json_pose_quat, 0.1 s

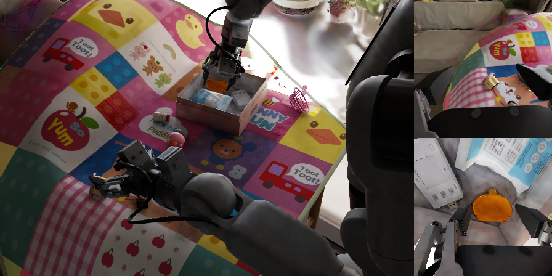R 600 -318 31, 24 9 -97, 82 52 25, 71. L 537 222 181, 95 -12 -28, -12 -99 1, 98. Camera -70 773 959, 41 -63 -66, -84 -54 0
{"right": {"position": [0.600, -0.318, 0.031], "rotation": [0.086, 0.480, 0.867, 0.097], "gripper": 0.071}, "left": {"position": [0.537, 0.222, 0.181], "rotation": [0.041, 0.800, -0.043, 0.598], "gripper": 0.098}}

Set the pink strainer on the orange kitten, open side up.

{"right": {"position": [0.602, -0.320, 0.073], "rotation": [0.088, 0.481, 0.866, 0.098], "gripper": 0.072}}
